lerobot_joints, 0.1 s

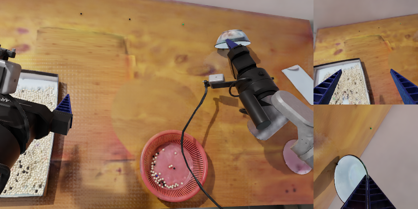R joints -23 -28 36 -83 38 29 -133, 558 -176 91, 91 14 -40, 27 54 80, 3. L joints 26 37 27 -142 56 59 96, 337 317 225, 77 -22 -59, -27 -96 0, 103. Camera 150 198 699, 31 -21 -93, -6 -98 20
{"right_j1.pos": -23.2, "right_j2.pos": -28.5, "right_j3.pos": 36.0, "right_j4.pos": -83.0, "right_j5.pos": 38.5, "right_j6.pos": 28.7, "right_j7.pos": -132.6, "right_grip.pos": 3, "left_j1.pos": 25.6, "left_j2.pos": 36.6, "left_j3.pos": 26.7, "left_j4.pos": -142.4, "left_j5.pos": 56.5, "left_j6.pos": 59.2, "left_j7.pos": 96.3, "left_grip.pos": 100}

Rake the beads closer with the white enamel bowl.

{"right_j1.pos": -20.5, "right_j2.pos": -29.3, "right_j3.pos": 36.4, "right_j4.pos": -86.7, "right_j5.pos": 39.0, "right_j6.pos": 29.9, "right_j7.pos": -132.9, "right_grip.pos": 0, "left_j1.pos": 25.6, "left_j2.pos": 36.6, "left_j3.pos": 26.7, "left_j4.pos": -142.4, "left_j5.pos": 56.5, "left_j6.pos": 59.2, "left_j7.pos": 96.3, "left_grip.pos": 100}
